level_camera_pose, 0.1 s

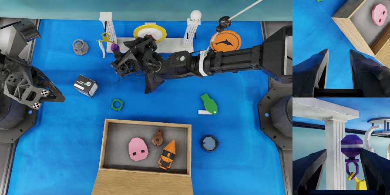R -87 611 349, -59 53 61, -73 -2 -68, 41. L -217 480 147, 58 81 -12, 61 -52 -60, 25. Camera 687, -1 96 28, 100 1 0
R478653337441553561427498432041 L446620287558581488561448440025

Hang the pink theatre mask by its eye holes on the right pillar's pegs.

L446620287558581489561448440025
